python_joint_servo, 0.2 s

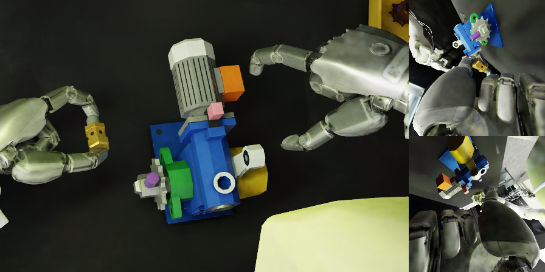R joints 77 -61 15 119 -87 23 -12, 386 -54 246, -10 40 -91, -93 -37 -6, 80, tips -59 -52 201, -56 -144 200, -22 -77 100, -1 -79 92, 17 -86 81. L joints 44 -78 17 113 -61 -10 0, 371 155 136, 0 -86 -51, 93 19 -32, 45, tips -50 72 198, -49 128 200, -21 76 100, 0 78 94, 19 84 83. Camera 140 211 900, 29 -24 -93, -3 -97 24
right.servo_j([1.347, -1.062, 0.259, 2.080, -1.514, 0.408, -0.216])
right.gripper.move(0.080)
right.move_thumb(-0.059, -0.052, 0.201)
right.move_index(-0.056, -0.144, 0.200)
right.move_middle(-0.022, -0.077, 0.100)
right.move_ring(-0.001, -0.079, 0.092)
right.move_little(0.017, -0.086, 0.081)
left.servo_j([0.770, -1.359, 0.300, 1.979, -1.060, -0.173, 0.003])
left.gripper.move(0.045)
left.move_thumb(-0.050, 0.072, 0.198)
left.move_index(-0.049, 0.128, 0.200)
left.move_middle(-0.021, 0.076, 0.100)
left.move_ring(0.000, 0.078, 0.094)
left.move_little(0.019, 0.084, 0.083)

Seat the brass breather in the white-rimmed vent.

right.servo_j([1.436, -0.995, 0.244, 2.079, -1.719, 0.468, -0.107])
right.gripper.move(0.083)
left.servo_j([0.764, -1.288, 0.337, 1.996, -0.815, -0.201, 0.009])
left.gripper.move(0.000)
left.move_index(-0.049, 0.128, 0.199)
left.move_middle(-0.020, 0.076, 0.100)
